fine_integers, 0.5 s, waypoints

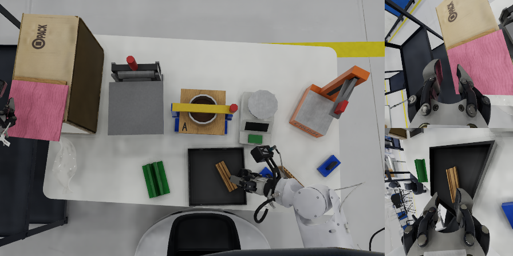R 291 -98 65, 26 72 -64, 11 -68 -72, 34. L 497 487 319, 76 7 -64, -29 -85 -44, 32. Camera 300 40 983, 17 0 -99, -3 -100 0
29080,-9765,6455,-22950,14,-3691,3418,49681,48717,31904,-25211,6693,-11379,3217

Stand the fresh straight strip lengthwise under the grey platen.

28070,-13622,9638,-22909,-693,-4142,2976,45123,48425,31390,-22319,8986,-12917,2832
